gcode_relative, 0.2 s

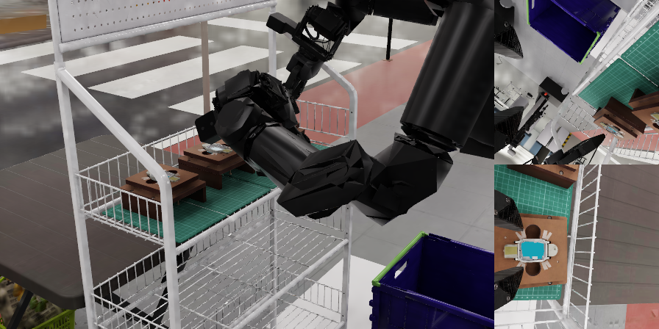R 605 -252 145, 46 3 -88, 8 -100 0, 46. L 397 4 214, 7 -87 -49, 60 -36 72, 61. Camera -200 1057 624, 53 -76 -38, -82 -57 0

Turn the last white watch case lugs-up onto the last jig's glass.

T1 G91 G1 X-19.4 Y-0.2 Z7.2 A0.0 B0.0 C0.0 S47.5
T2 G91 G1 X0.0 Y0.0 Z0.0 A0.0 B0.0 C0.0 S61.4
